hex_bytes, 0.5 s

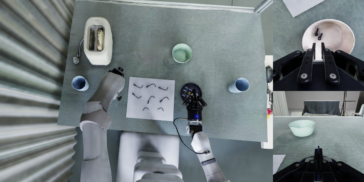R 318 989 149, 8 17 98, 100 0 -8, 4. L -120 991 214, -11 98 14, -50 6 -87, 15. Camera 1049, 0 99 15, 100 0 0

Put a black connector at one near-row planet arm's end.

800800800800800800FFF8007FD9057F5801803D10
